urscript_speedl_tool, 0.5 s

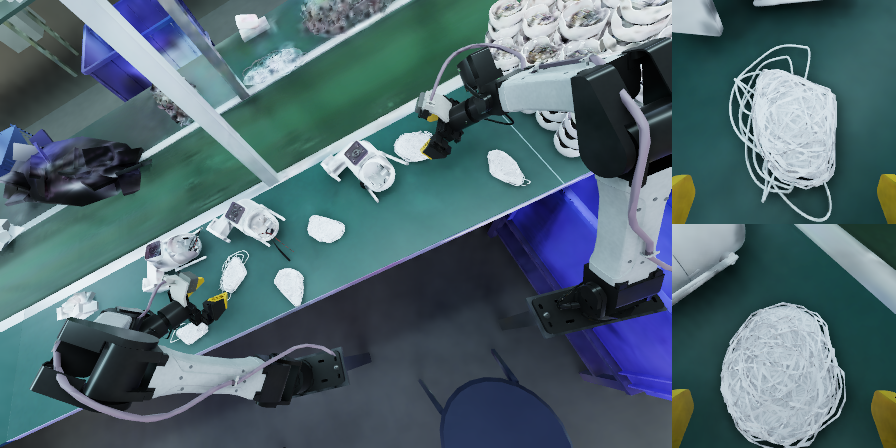R 52 655 501, -71 67 21, 28 -1 96, 93. L -559 666 132, 34 67 66, 89 0 -46, 93. Camera 719, -27 89 37, 96 29 0

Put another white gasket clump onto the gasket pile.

speedl(in_tool([0.001, -0.001, 0.048, 0.05, 0.00, -0.02]), a=5) # right
rq_move(0) # right
speedl(in_tool([0.000, 0.000, 0.000, 0.00, 0.00, 0.00]), a=5) # left
rq_move(0) # left
